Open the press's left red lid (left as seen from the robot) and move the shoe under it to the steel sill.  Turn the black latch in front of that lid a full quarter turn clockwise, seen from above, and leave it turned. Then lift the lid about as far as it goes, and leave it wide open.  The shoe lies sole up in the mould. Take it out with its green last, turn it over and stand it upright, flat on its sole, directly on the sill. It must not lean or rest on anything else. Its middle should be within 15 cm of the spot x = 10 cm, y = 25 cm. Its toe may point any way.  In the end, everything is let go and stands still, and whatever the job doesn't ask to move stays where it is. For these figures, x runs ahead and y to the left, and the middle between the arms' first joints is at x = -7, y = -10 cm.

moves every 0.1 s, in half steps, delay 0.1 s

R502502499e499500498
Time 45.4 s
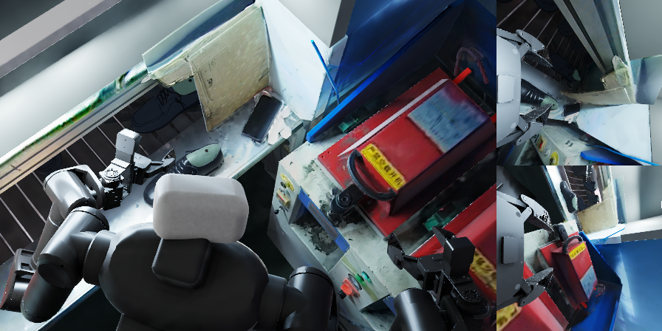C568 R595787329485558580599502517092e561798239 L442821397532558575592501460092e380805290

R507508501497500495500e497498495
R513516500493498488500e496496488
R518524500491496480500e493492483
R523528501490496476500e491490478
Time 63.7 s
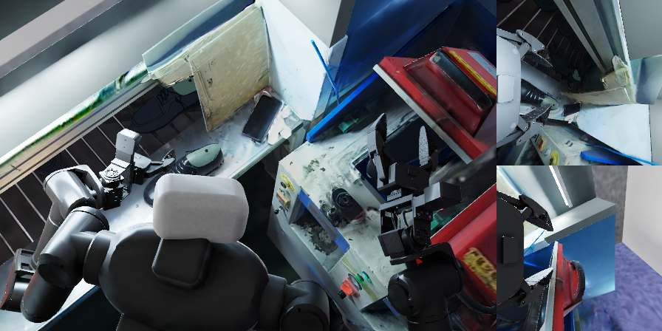C568 R579731372512501599591540489093e584758227 L442821397532558575592501460092e380805290

R492516493497504506500e495504496
R496506497e496502497
R500506500
hold
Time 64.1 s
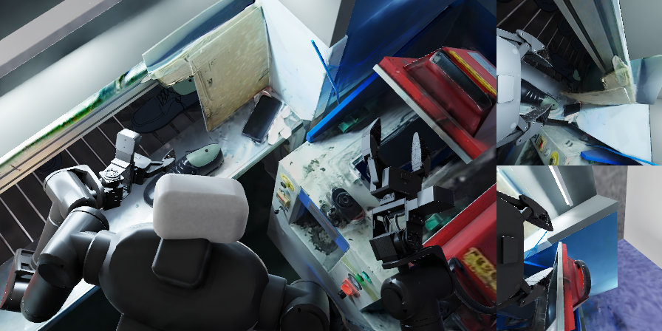C568 R578732371513503599590542487093e583759226 L442821397532558575592501460092e380805290

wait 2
R506512506496502500500e506492503
R519540519485506501500e520476517
R536576538473512501500e540458537
R544612549464520501500e553446558
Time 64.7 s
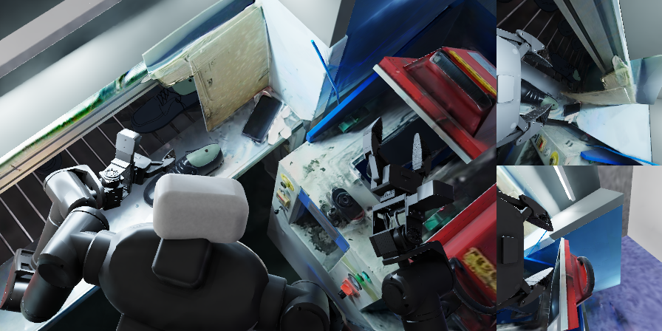C568 R582740375519513597589541478093e588754231 L442821397532558575592501460092e380805290

R542646550454522499500e560442579
R534674543449522498500e559446598
R529682530447524494500e553458612
R514686513448522491500e543472620
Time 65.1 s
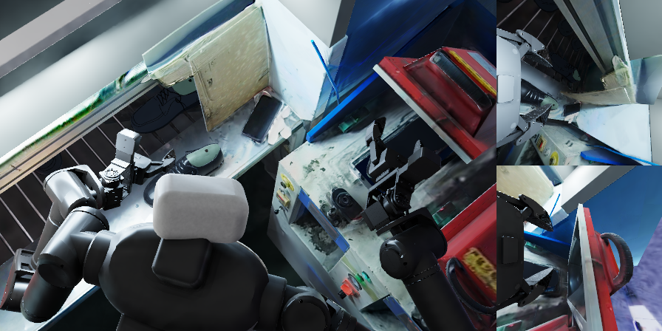C568 R591773383537543582582526449093e598745248 L442821397532558575592501460092e380805290

R502670499453518489500e530488616
R492650486459514490500e518502602
R491612482468512492500e508508579
R492568489479506495500e504506550
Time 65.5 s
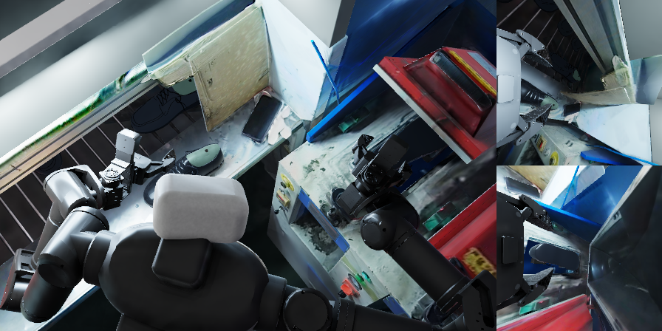C568 R592801381550561562576503435093e603743267 L442821397532558575592501460092e380805290

R494528497492502498500e501504520
R500506500
hold
hold
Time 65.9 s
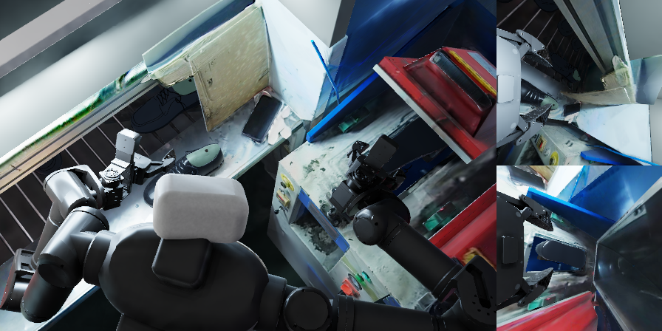C568 R591805380552562559575500434093e604744273 L442821397532558575592501460092e380805290

hold
R506510506499502503500e501500506
R517538518495506507500e501502527
R530568531490514512500e500502555
R548586543489522513500e496502577
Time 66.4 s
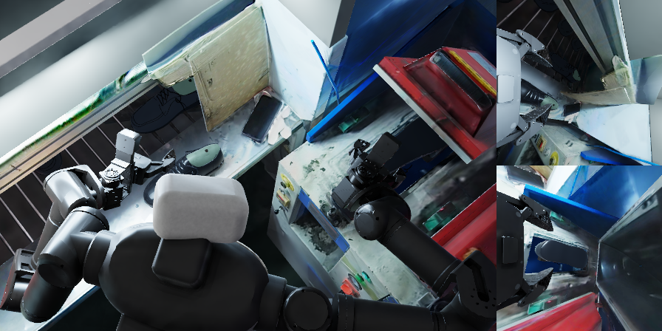C568 R594812384551567554572502430093e603744279 L442821397532558575592501460092e380805290

R563588546491526509500e490502587
R574578545493528504500e485498587
R576560541496526500500e481496580
R566534535500520496500e482496564
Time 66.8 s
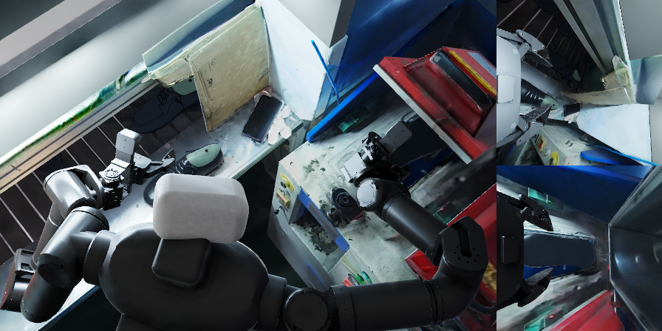C568 R608829394556572540556502417093e601744294 L442821397532558575592501460092e380805290

R545516521500512496500e488496538
R518506509e495498516
R506498503
hold
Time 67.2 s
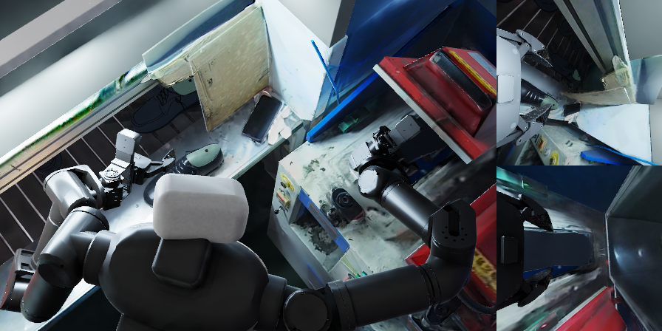C568 R613831396560571537552501415093e599744300 L442821397532558575592501460092e380805290

hold
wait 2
R498500501500500500460
R498500501500500500460
R500500500500500500460
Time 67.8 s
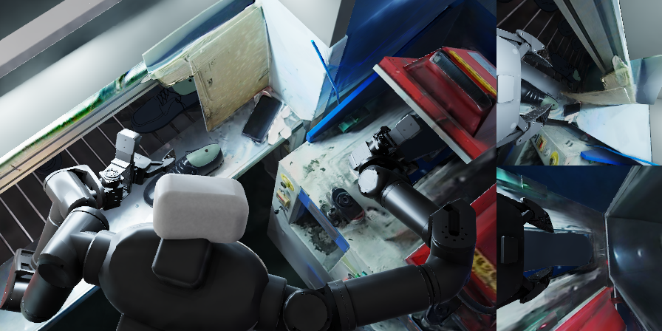C568 R613830396560571537552501415086e599744300 L442821397532558575592501460092e380805290

R500500500500500500460
R500500500500500500460
R500500500500500500460
R500488500
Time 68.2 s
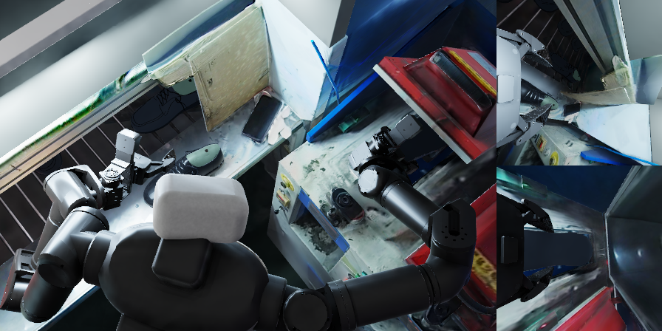C568 R613830396560571537552501415086e599743300 L442821397532558575592501460092e380805290

R500476500
R496448497506500499490
R494424501510500497490
R490418503516500501490
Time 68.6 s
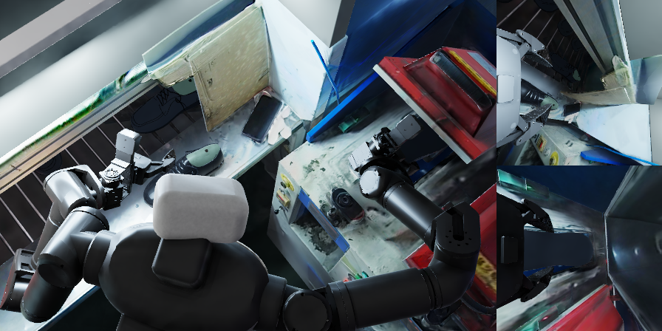C568 R612825393560571537552500415086e601742296 L442821397532558575592501460092e380805290

R487418505522502507490
R485434497526504515490
R481444494532504522490
R480452488531504524490
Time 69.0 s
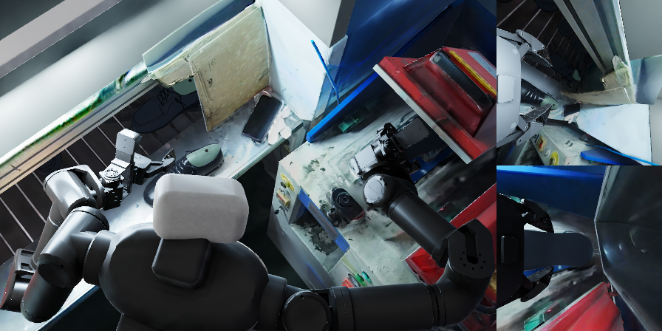C568 R608814391553571546549519415086e603741285 L442821397532558575592501460092e380805290

R480452488531504524490
R481450490533504523490
R481448490533504523490
R479452486531504524490
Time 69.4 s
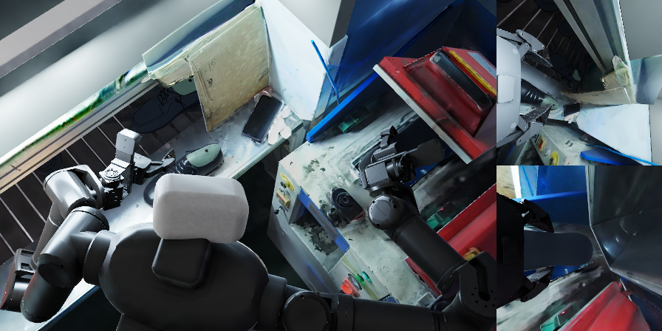C568 R604809387542569559541544420086e603743271 L442821397532558575592501460092e380805290

R481452485531504524490
R482450487533504523490
R482448487533506523490
R482448487533504523490
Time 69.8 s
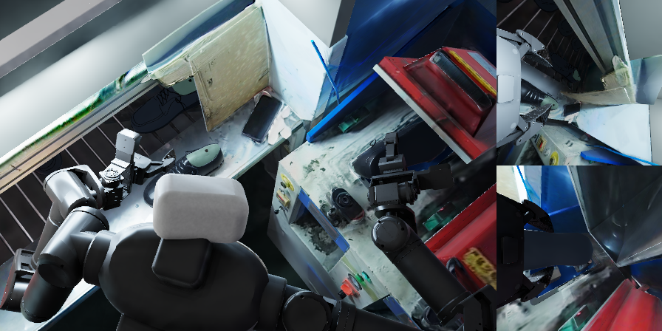C568 R599803382531564571527565429086e601745256 L442821397532558575592501460092e380805290

R481450485533504523490
R483450484530504523490
R481450485530504523490
R491460496522502511490
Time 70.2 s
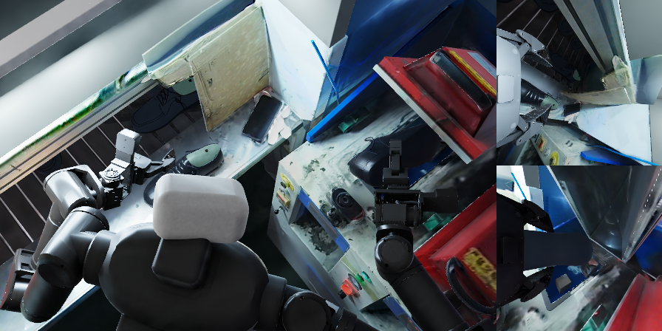C568 R594796378522554581511581443086e597747245 L442821397532558575592501460092e380805290

R499474503510500502490
R501480506
R504478507505500497490
R505478509507500496490
